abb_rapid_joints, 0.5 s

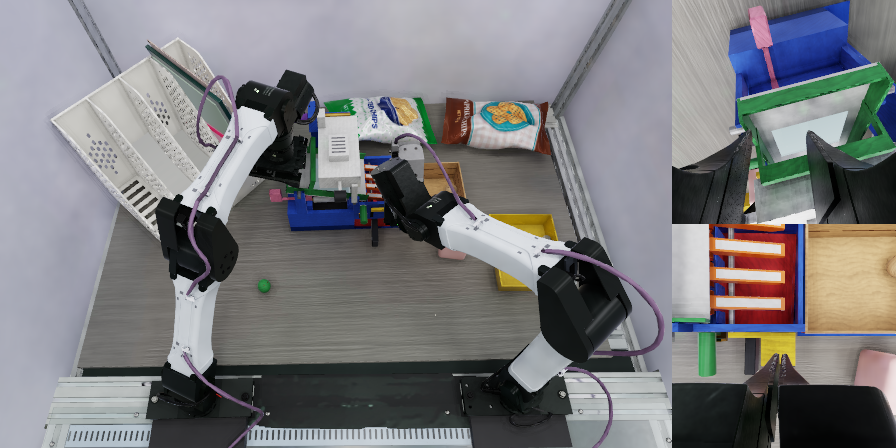R joints 39 94 66 -20 27 28, 362 -94 137, 74 2 -68, 1 -100 -2, 0. L joints -25 126 131 -87 -10 -105, 418 116 187, 20 10 -98, 97 -15 18, 42. Camera -140 21 964, 49 2 -87, -1 -100 -2
T_ROB_R: MoveAbsJ [38.9,93.9,65.9,-20.5,27.3,28.3], vmax, fine, tool0;
T_ROB_R: g_MoveTo 0.0;
T_ROB_L: MoveAbsJ [-24.9,125.9,130.9,-86.8,-10.2,-105.1], vmax, fine, tool0;
T_ROB_L: g_MoveTo 41.9;

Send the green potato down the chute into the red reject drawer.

T_ROB_L: MoveAbsJ [-26.4,130.5,152.8,-96.1,-10.0,-99.5], vmax, fine, tool0;
T_ROB_L: g_MoveTo 47.4;
